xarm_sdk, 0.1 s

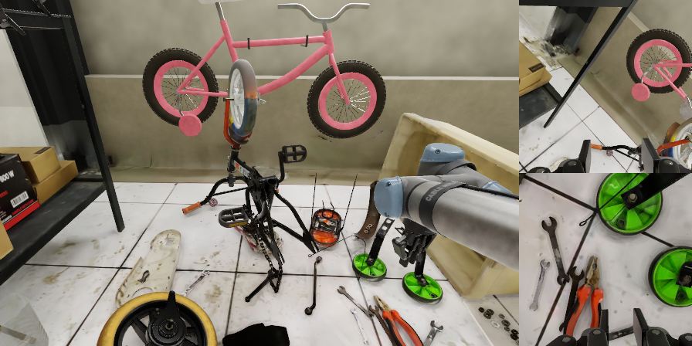R 332 -492 173, 0 0 -100, 22 -97 0, 25. L 444 283 736, 84 4 -55, 38 -76 52, 48. Camera -127 -11 705, 88 -15 -45, -17 -99 0
right.set_servo_cartesian([332.1, -491.7, 173.3, 180.0, 0.1, 13.0])
right.set_gripper_position(244)
left.set_servo_cartesian([444.2, 282.8, 736.3, 136.2, -40.8, 58.3])
left.set_gripper_position(468)

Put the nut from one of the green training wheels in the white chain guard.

right.set_servo_cartesian([308.9, -512.7, 162.1, 180.0, 0.1, 14.5])
right.set_gripper_position(246)
